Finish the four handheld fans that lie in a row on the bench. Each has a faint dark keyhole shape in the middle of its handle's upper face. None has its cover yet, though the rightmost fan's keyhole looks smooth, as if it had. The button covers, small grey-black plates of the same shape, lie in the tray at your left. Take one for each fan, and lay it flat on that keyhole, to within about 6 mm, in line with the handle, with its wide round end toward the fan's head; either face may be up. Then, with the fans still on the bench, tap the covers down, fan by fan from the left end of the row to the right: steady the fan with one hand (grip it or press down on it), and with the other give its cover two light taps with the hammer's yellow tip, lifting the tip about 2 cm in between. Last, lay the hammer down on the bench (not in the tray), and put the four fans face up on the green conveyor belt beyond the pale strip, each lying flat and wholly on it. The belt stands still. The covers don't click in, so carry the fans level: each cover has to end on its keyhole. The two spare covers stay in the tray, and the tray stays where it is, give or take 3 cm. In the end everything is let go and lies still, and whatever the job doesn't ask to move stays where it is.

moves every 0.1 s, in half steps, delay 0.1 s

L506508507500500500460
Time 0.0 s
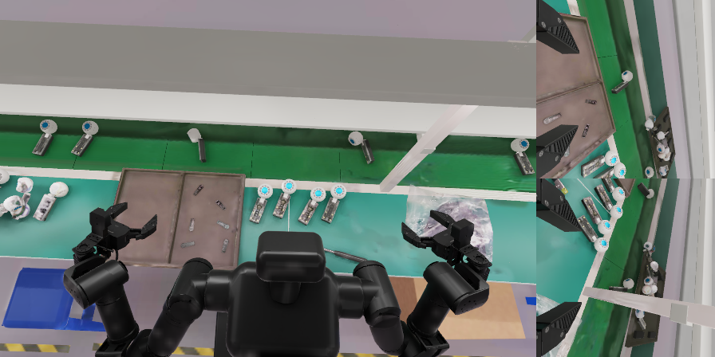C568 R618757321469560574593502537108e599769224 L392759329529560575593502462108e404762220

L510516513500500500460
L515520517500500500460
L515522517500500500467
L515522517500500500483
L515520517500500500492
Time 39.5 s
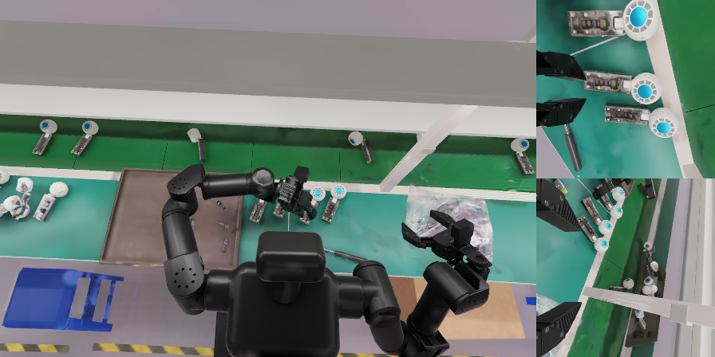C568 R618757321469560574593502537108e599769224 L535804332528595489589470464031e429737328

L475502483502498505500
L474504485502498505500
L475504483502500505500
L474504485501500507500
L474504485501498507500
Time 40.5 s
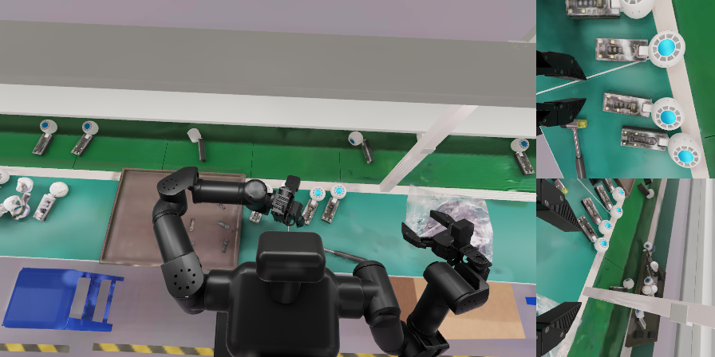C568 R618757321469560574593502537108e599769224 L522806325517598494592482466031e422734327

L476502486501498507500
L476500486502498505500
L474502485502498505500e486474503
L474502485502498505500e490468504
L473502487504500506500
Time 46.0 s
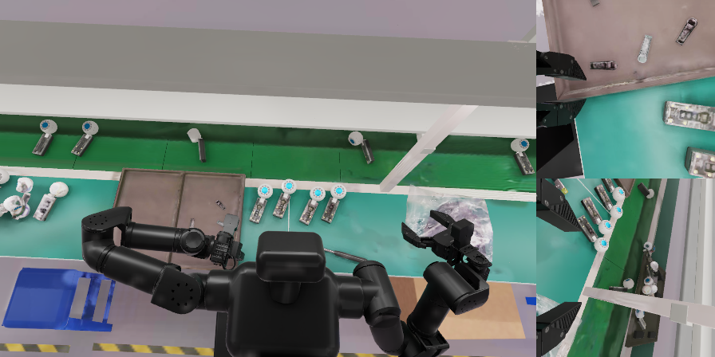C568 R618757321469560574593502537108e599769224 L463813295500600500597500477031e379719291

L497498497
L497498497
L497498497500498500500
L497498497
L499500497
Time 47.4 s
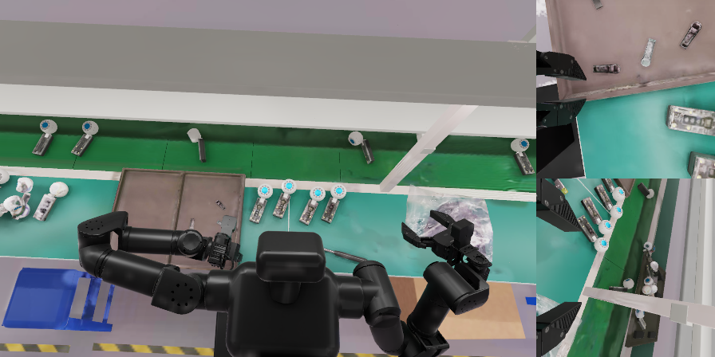C568 R618757321469560574593502537108e599769224 L461813294500600500597500477031e377719287

L485500526
L487500525
L489500521503500499500
L490500520
L491500516
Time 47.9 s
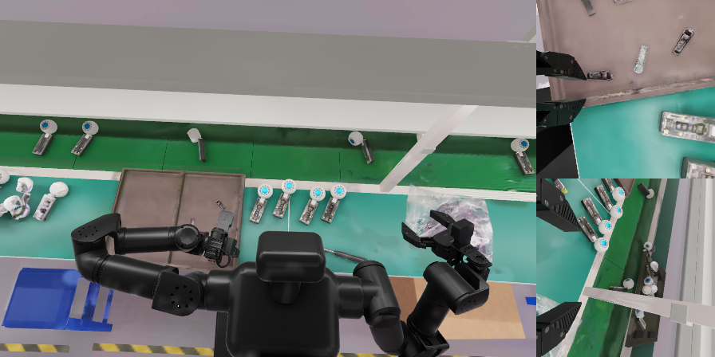C568 R618757321469560574593502537108e599769224 L458813298501600500597500477031e376718283

L494500515500500500500
L494500515
L491500516
L493498512
L495498511
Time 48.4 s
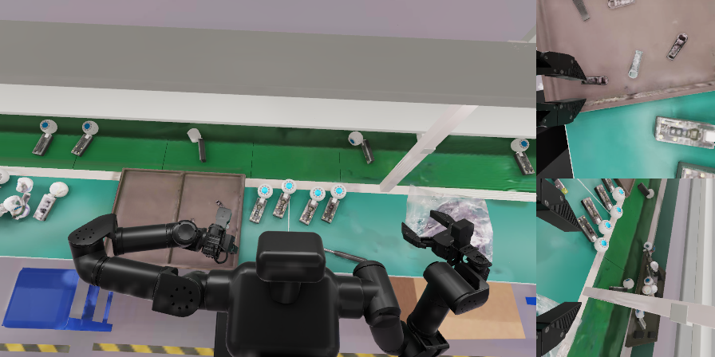C568 R618757321469560574593502537108e599769224 L457813301501600500597499476031e375718282

L495500511500502500500
L495500511
L496500509
L496500509
L497500507
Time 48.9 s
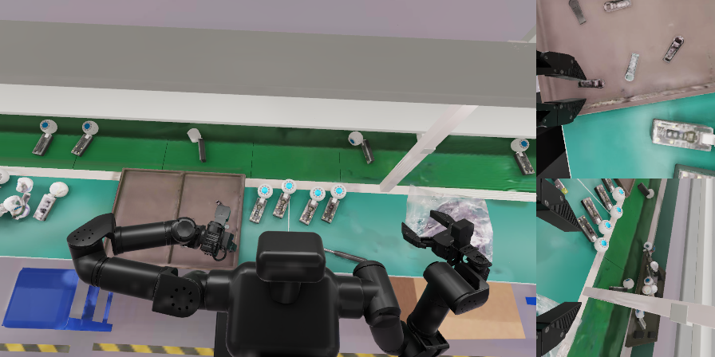C568 R618757321469560574593502537108e599769224 L455813303501600500597499476031e375718282

L497500507
L497500507
L497498507
L497498507
L497500507
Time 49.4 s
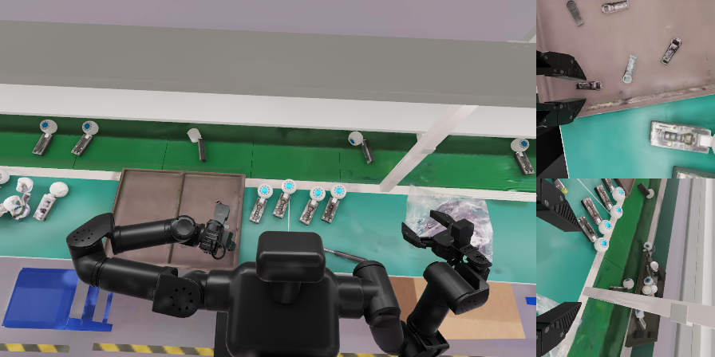C568 R618757321469560574593502537108e599769224 L455813304501600500597500475031e375717282

L497500507
L497500507
L497500507
L497498507
L498498504
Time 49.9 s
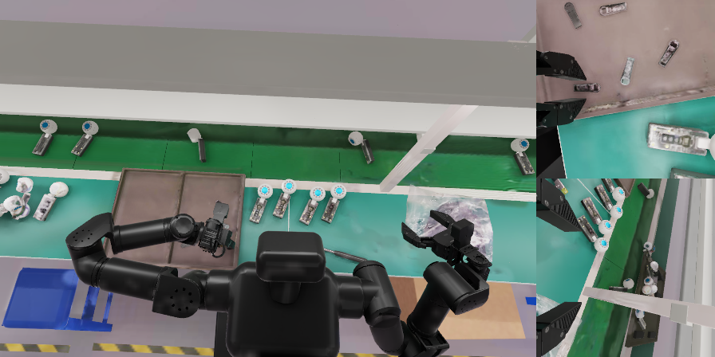C568 R618757321469560574593502537108e599769224 L454813306501600500597500475031e375717281

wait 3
L499502502
L499504502
L499506502
L500508500
L501508498
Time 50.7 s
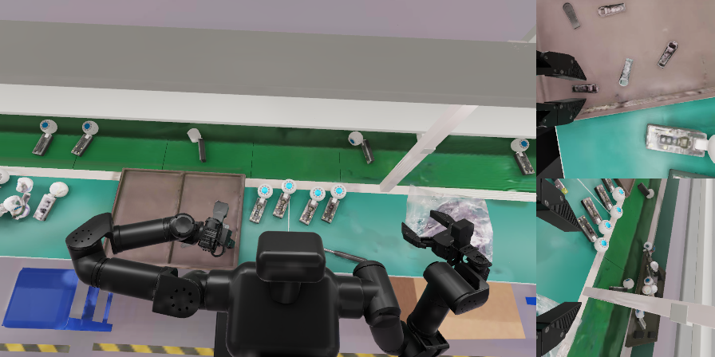C568 R618757321469560574593502537108e599769224 L454814306501600501597499476031e375717281

L500508496
L499508497
L499508497
L501508498
L501508498
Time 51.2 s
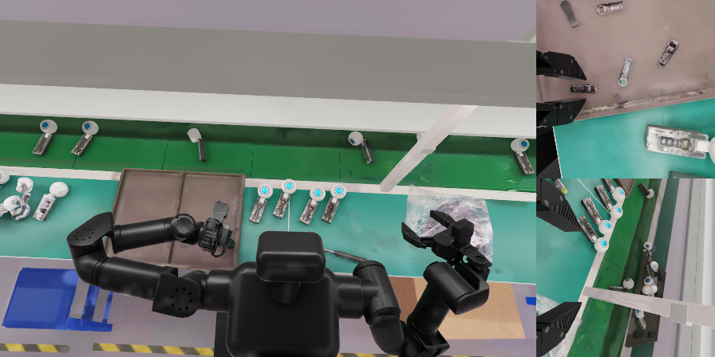C568 R618757321469560574593502537108e599769224 L454815307501600501597499476031e375717282

L499508497
L499508497
L499508497
L499506497
L499506497
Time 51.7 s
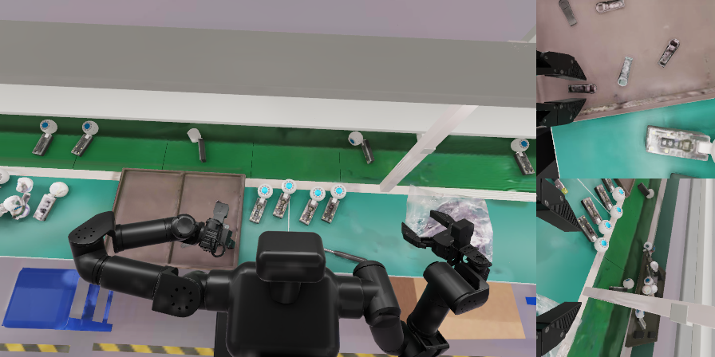C568 R618757321469560574593502537108e599769224 L454816307501600501597499476031e376717283

L501508498
L501508498
L500508496
L499508497
L499508497499500502500
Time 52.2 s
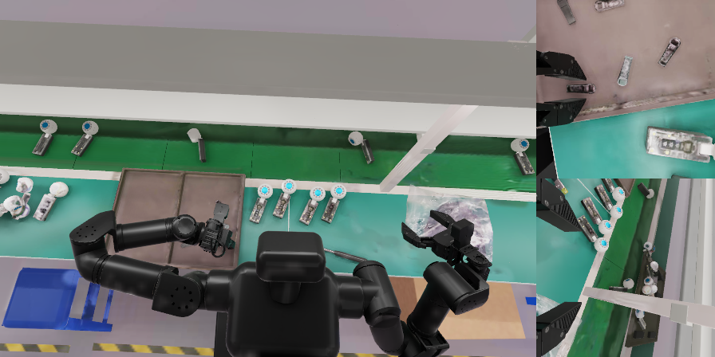C568 R618757321469560574593502537108e599769224 L454818307501600501597499476031e376718284

L501508498
L499508497
L499508497
L499508497
L500508496
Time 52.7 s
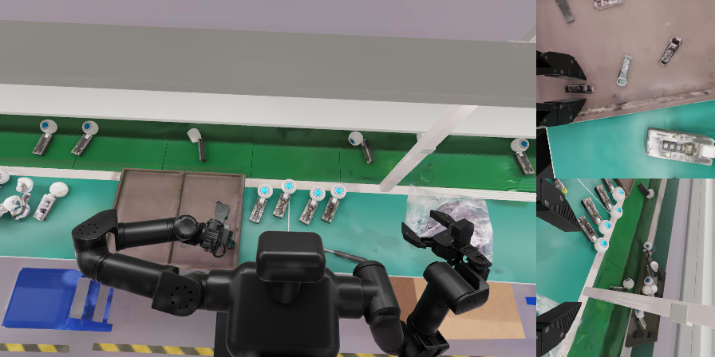C568 R618757321469560574593502537108e599769224 L454819307500600501597500476031e376718285

L500508496
L499508497
L499508497
L499508497
L502506496
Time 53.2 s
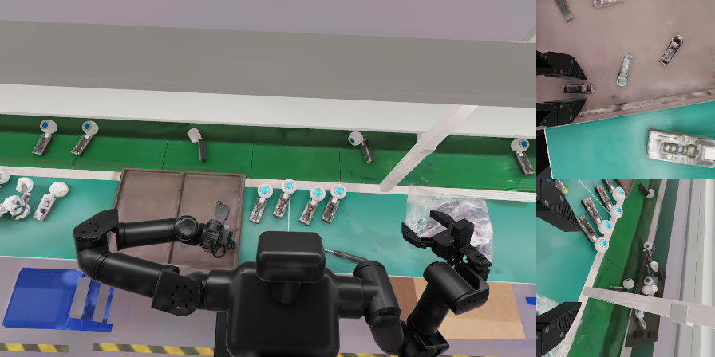C568 R618757321469560574593502537108e599769224 L454820307500600501597500476031e377718286

L501506498
L499508497
L499508497
L500500500
hold
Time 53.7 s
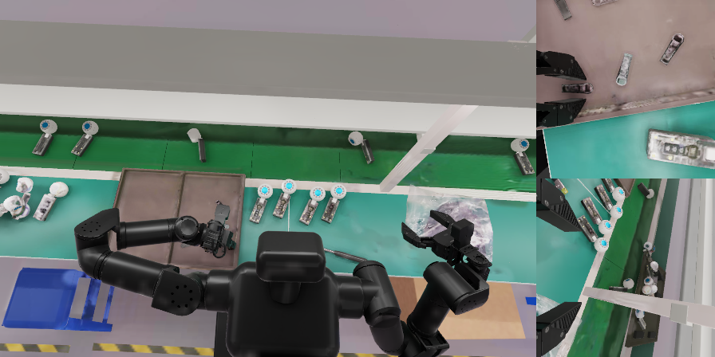C568 R618757321469560574593502537108e599769224 L454821307500600501597500476032e377718286

hold
hold
hold
L500498500
L500498500500500500487
L500500500502500501487
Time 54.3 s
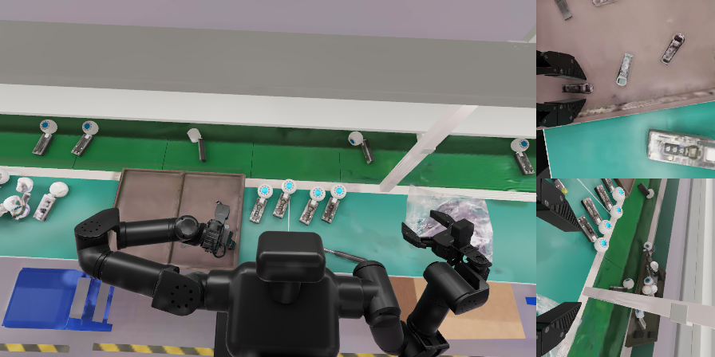C568 R618757321469560574593502537108e599769224 L454821307500600500597500476029e377718287

L500500500500500500490
hold
hold
hold
hold
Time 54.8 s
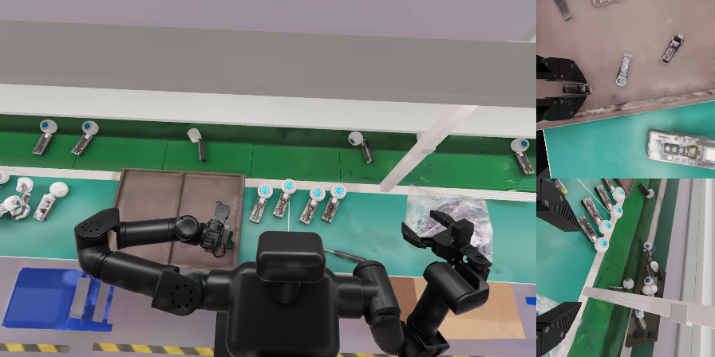C568 R618757321469560574593502537108e599769224 L454821307500600500597500476020e377718287

L500500500500500500487
L500500500500500500487
L501500498500500500490
L500500500500500500490
L500500500500500500490
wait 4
L500486500
L501472498
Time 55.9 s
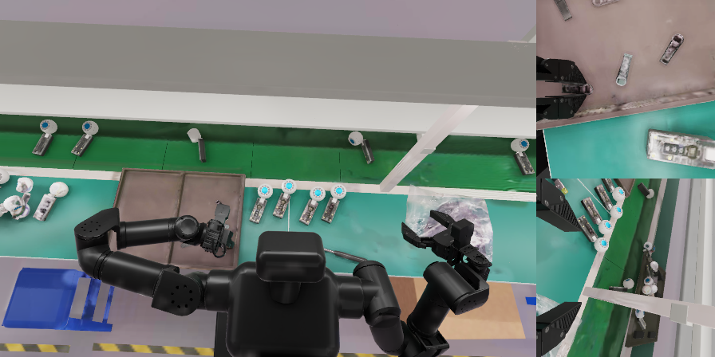C568 R618757321469560574593502537108e599769224 L454821307500600500597500476017e377718286

L508456506501502498490
L516448509502504496490
L523464514503504497490
L527482513502504496490
L528490511
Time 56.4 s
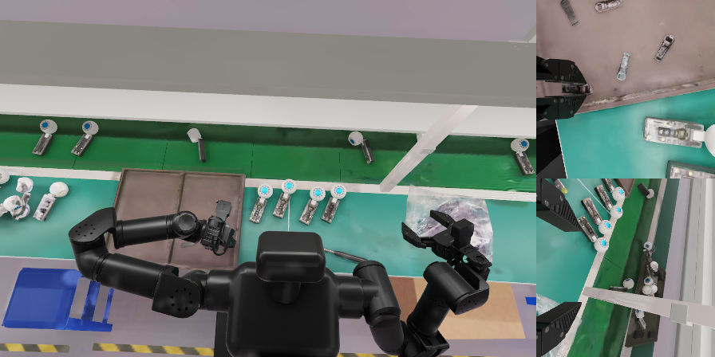C568 R618757321469560574593502537108e599769224 L458812307502600499596498473017e377716287

L528492511501502498490
L528492510501504498490e513502527
L527492507501504498490e512504524
L517496505
L517498505501500498490
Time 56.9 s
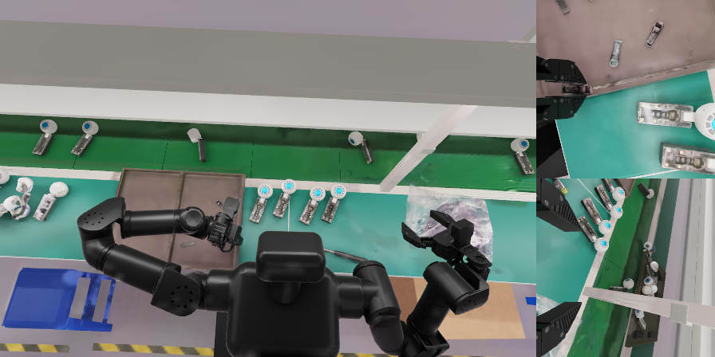C568 R618757321469560574593502537108e599769224 L464810309504600500596496471017e380715294

L524498505499502497490
L529498508
L528498510501502498490
L529500508499502497490
L529500508499502497490
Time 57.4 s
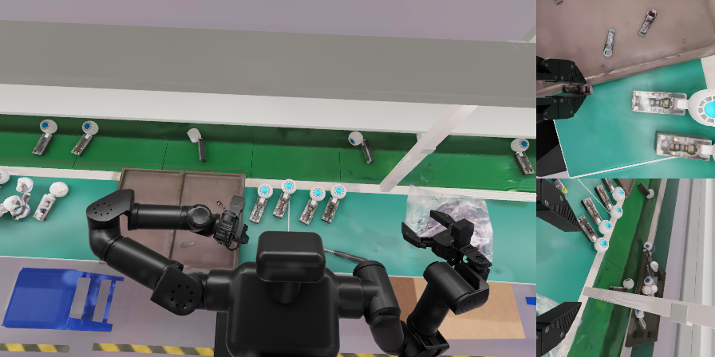C568 R618757321469560574593502537108e599769224 L471810310506600498595494469017e385714302

L530498510501502498490
L529498508499504497490
L529500508
L528500510e518510520
L529498508501502498490e517512518
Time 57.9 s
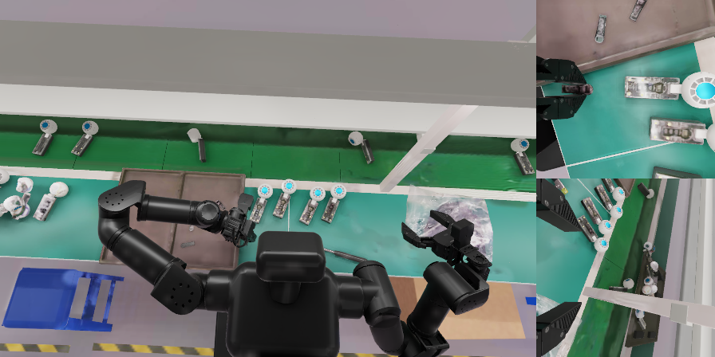C568 R618757321469560574593502537108e599769224 L478810312507600498594493467017e391713309

L529498508500502496490
L529498508
L530500510499502497490
L531500509
L528498510501504498490
